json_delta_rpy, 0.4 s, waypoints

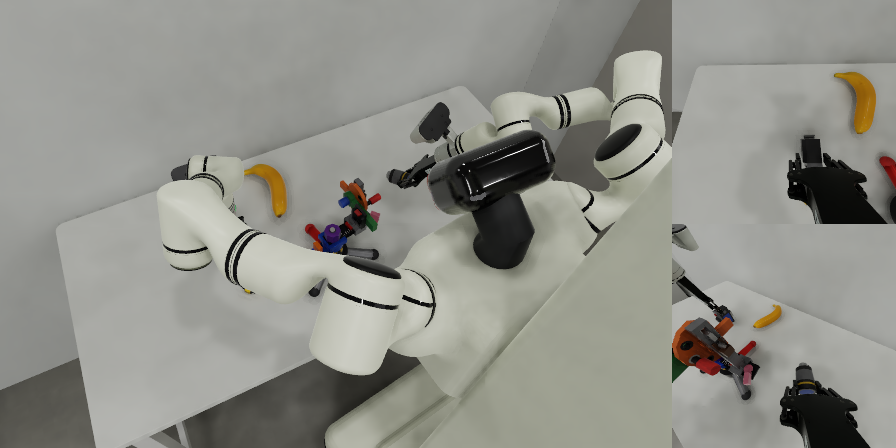R 372 -152 150, 48 26 -84, 48 -88 0, 35. L 461 275 95, 24 0 -97, -2 -100 0, 45. Camera -176 348 1035, 48 -27 -83, -49 -87 0

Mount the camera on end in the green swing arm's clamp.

{"right": {"position": {"x": -0.1, "y": 0.0, "z": 0.0}, "grip": 0.01}, "left": {"position": {"x": 1.7, "y": -0.3, "z": -11.8}, "rotation": {"roll": -0.1, "pitch": 0.1, "yaw": 0.0}}}
